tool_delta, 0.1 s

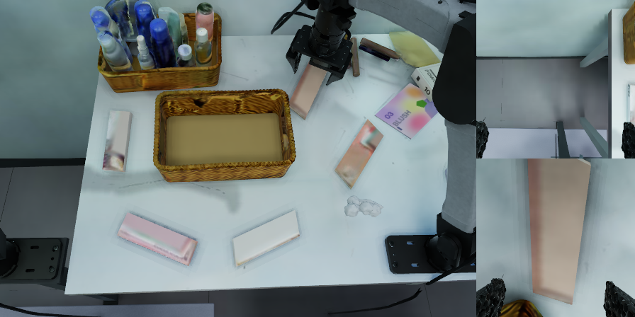R 180 647 491, 0 100 1, 91 1 -42, 72. L -444 410 381, -1 89 46, 100 0 2, 94. Camera 716, 3 91 41, 100 -3 0

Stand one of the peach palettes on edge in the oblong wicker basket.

R495500502498498501501
